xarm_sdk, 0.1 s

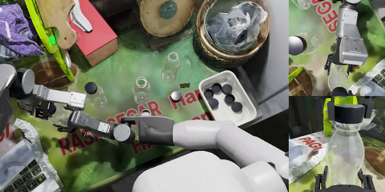R 437 254 87, 63 75 -21, 77 -64 0, 62. L 437 252 215, 0 0 -100, -85 52 -1, 39. Camera 113 58 1104, 26 -11 -96, -39 -92 0
right.set_servo_cartesian([436.6, 254.0, 86.6, -179.5, -77.7, 49.4])
right.set_gripper_position(752)
left.set_servo_cartesian([436.7, 252.2, 214.7, -179.7, 0.0, -121.2])
left.set_gripper_position(475)

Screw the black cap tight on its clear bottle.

right.set_servo_cartesian([435.5, 255.2, 87.2, -179.8, -77.8, 50.0])
right.set_gripper_position(260)
left.set_servo_cartesian([435.4, 254.2, 211.6, -180.2, -0.2, -139.8])
left.set_gripper_position(430)
